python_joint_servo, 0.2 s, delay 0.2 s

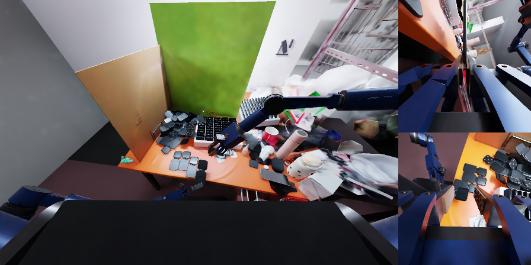R joints -1 37 -107 116 42 -38, 341 -60 205, -1 58 -81, 100 6 3, 36. L joints 75 74 -81 -52 -52 -48, 226 -4 32, 35 -94 5, -26 -5 97, 3. Torso joints 18. Base. Camera 21 -1 682, 68 1 -73, 1 -100 0
right.servo_j([-0.011, 0.646, -1.872, 2.028, 0.729, -0.656])
right.gripper.move(0.036)
left.servo_j([1.305, 1.288, -1.407, -0.913, -0.906, -0.831])
left.gripper.move(0.003)
torso.move(0.018)
base.move(0.000, 0.000, 0.000)

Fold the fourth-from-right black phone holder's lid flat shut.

right.servo_j([0.009, 0.630, -1.846, 2.182, 0.759, -0.814])
right.gripper.move(0.038)
left.servo_j([1.287, 1.291, -1.399, -0.873, -0.952, -0.595])
left.gripper.move(0.000)
